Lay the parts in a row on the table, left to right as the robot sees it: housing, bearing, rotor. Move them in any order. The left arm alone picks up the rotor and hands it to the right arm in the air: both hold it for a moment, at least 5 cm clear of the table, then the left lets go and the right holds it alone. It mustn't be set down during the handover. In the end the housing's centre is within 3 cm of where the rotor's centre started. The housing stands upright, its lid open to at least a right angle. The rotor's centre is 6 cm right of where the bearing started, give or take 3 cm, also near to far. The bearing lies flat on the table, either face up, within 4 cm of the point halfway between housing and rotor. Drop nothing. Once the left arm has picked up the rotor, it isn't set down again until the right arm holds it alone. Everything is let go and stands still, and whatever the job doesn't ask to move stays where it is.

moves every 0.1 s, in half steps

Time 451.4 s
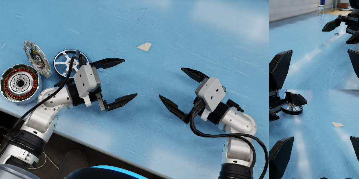C572 R523657305423518562563502578082e547639232 L500652307594507534534502406082e441640250

R525506498493506494484 L495490504491502521484
R549510500486510486484 L489482511483504543484
R590516498475520476475 L474478526474504560475
R614520500470526469483 L463484536471504563483
R625518500470528467475 L444496553469502562475
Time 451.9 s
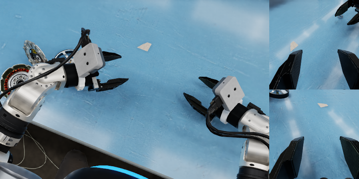C572 R539661304434538565571503570048e552636231 L496649312586544527529502404048e434632261

R629520500468528468482 L427506566469500562482
R608518500473524474490 L421516566467498563474
R585518498477520479500 L417522561466498565482
R546510497487512488500 L415528551467498569491
R523504497493506494500 L409536543468496571500
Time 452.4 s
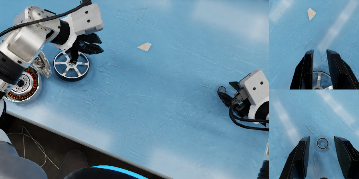C572 R556664303451558565580502560035e558631233 L482650325556582510524495403019e437614281

R511498500 L406538533470496570500
R510496503 L402538529471498572500
R510496503 L411534520474500564500
R510496503 L421530512478500558500
R505496502 L443516508489498537500
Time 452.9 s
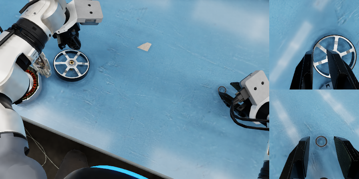C572 R557664303452559564581501559035e558630233 L467658329514599491525487404019e449607290

R503496503 L462500509497496519500
R503496501 L484492509502496506500
R503496501 L493490509
L497488510
L497488510
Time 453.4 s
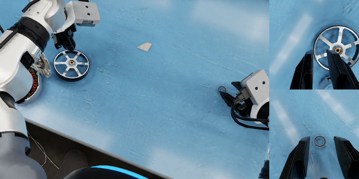C572 R558664304452559565581501559035e558630233 L464658329509599489526488404019e451607290

L499490507
L498494505
L500496504
hold
hold
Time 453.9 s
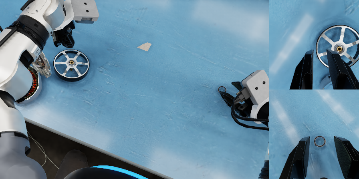C572 R558664304452559565581501559035e558630233 L464657330509599491527489404019e451606290

hold
hold
R495512504 L498518501499504496500
R490526508 L492536501500506494500
R490532506 L491542499500506496500
R493530503 L495540498
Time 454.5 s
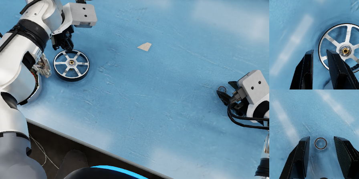C572 R557667305452558565581501559035e557631234 L463662330510599491525489404019e451609290

R496524501 L503532497
R496522500 L502530495
R497522499 L500524496
R497520499 L500524496
R497516499 L500516496
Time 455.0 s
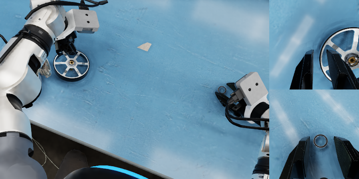C572 R557670305452559565581500559035e556631236 L463668330510599491524489404019e453611290

R495510498 L499510496
R495506498 L499504498
R495504498 L499504498
R495506498498500501466 L501504497497500499481
R497506497498500501466 L501502497499500498481
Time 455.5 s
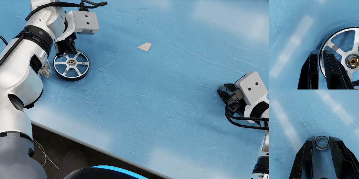C572 R557669305452558566581500559021e556631236 L463668330511599491524488404007e453611290

R497508497498500501480 L501502497499500498493
R496508495498500501481
R496508495498500501481
R497506497
R499496496 L506484498
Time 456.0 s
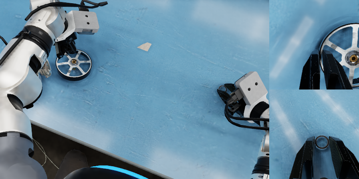C572 R556670305452558566581500559020e556631235 L463668329511599491524488404005e453611290

R499484496 L514466497
R499472496 L525446497
R500460500 L532432498e492458507
R500468504 L522450500e497464508
R501480504 L509478496
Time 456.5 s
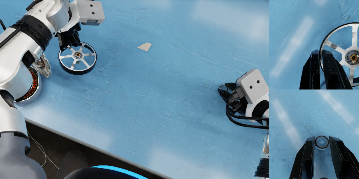C572 R556666304452560564581501559020e557631234 L468658329511599491524489404005e451606291

R503490503 L502500495
R503490503 L501496502
R503490503 L501496504
R503490503 L501494504
R501492504 L501496504
